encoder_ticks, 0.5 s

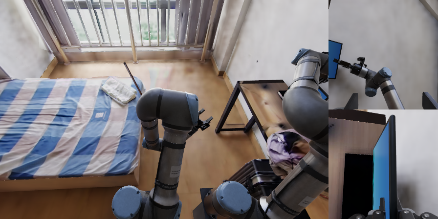R joints -129 -120 -63 -66 89 -42, 529 -820 159, 26 -25 -93, 0 -97 25, 16. L joints -105 -136 -130 -42 -53 29, 445 -218 37, 31 -71 63, 12 69 71, 88. Camera -117 76 769, 63 -4 -77, -5 -100 1
580,681,1335,1294,3056,1574,16,851,497,566,1576,1446,2378,88

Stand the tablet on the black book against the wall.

603,710,1253,1434,2953,1551,24,851,497,566,1576,1446,2378,87
